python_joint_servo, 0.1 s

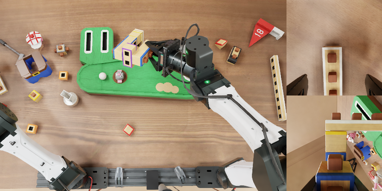R joints 24 88 54 13 -27 104, 385 7 227, 57 76 -32, -50 1 -86, 31. L joints 44 129 108 -52 4 13, 371 597 71, 25 15 -96, 52 -86 0, 65. Camera 32 22 907, 28 1 -96, -1 -100 -1
right.servo_j([0.424, 1.542, 0.939, 0.225, -0.470, 1.807])
right.gripper.move(0.031)
left.servo_j([0.761, 2.251, 1.885, -0.912, 0.065, 0.227])
left.gripper.move(0.065)

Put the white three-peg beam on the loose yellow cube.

right.gripper.move(0.018)
left.servo_j([0.765, 2.282, 1.893, -0.925, 0.064, 0.222])
left.gripper.move(0.066)
